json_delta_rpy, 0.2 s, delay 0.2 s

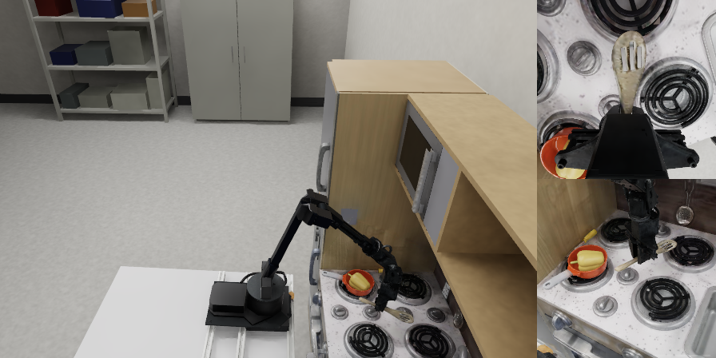R 325 12 76, 0 -1 -100, -44 -90 1, 13. Camera 36 -755 970, -3 85 -53, 100 4 0

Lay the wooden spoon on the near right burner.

{"arm": {"position": {"x": -23.2, "y": -21.6, "z": -6.5}, "rotation": {"roll": 0.0, "pitch": 0.2, "yaw": 8.6}, "grip": 0.00}}
